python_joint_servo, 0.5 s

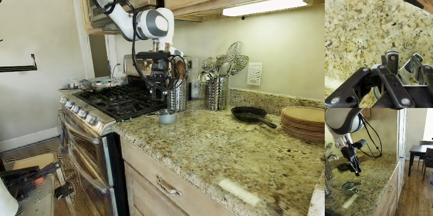R joints 12 24 9 -100 -7 111 -11, 562 184 139, -21 -13 -97, -55 83 1, 39. Camera 216 -484 341, 46 83 -32, 87 -49 -4
arm.servo_j([0.201, 0.415, 0.153, -1.748, -0.120, 1.933, -0.186])
arm.gripper.move(0.039)

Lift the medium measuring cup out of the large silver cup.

arm.servo_j([0.219, 0.500, 0.153, -1.660, -0.144, 1.940, -0.197])
